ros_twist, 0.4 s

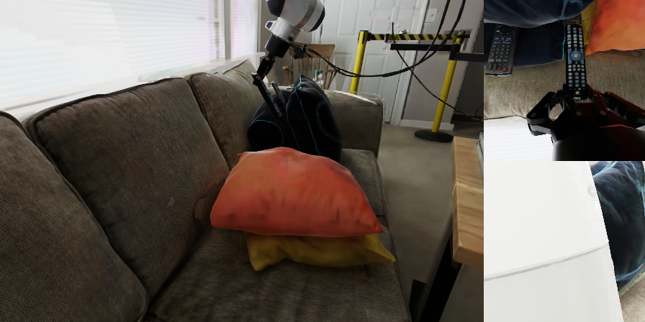R 776 -159 391, 43 20 -88, -32 94 6, 50. Camera 202 788 571, 51 -75 -41, -83 -56 0

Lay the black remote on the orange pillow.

twist: {linear: {x: -0.140, y: 0.195, z: -0.096}, angular: {x: -0.25, y: 0.74, z: -0.08}}
gripper: {position: 0.009}
